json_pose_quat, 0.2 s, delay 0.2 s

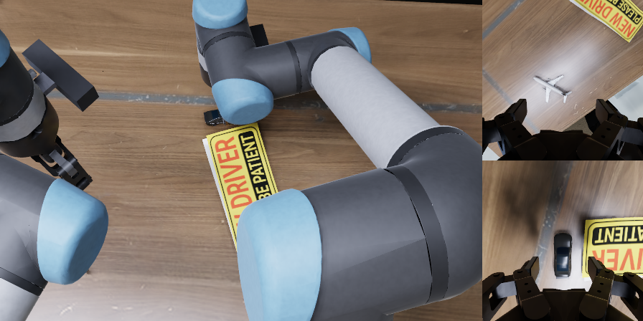R 552 39 60, 0 0 -100, -97 -25 0, 61. L 329 248 307, 2 -2 -100, -66 -75 0, 85. Camera 37 2 1025, 38 1 -92, 1 -100 0
{"right": {"position": [0.552, 0.039, 0.060], "rotation": [0.001, 0.790, -0.614, -0.001], "gripper": 0.061}, "left": {"position": [0.329, 0.248, 0.307], "rotation": [0.004, 0.936, -0.352, 0.013], "gripper": 0.085}}

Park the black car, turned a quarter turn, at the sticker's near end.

{"right": {"position": [0.552, 0.042, 0.038], "rotation": [0.000, 0.786, -0.618, -0.001], "gripper": 0.040}}
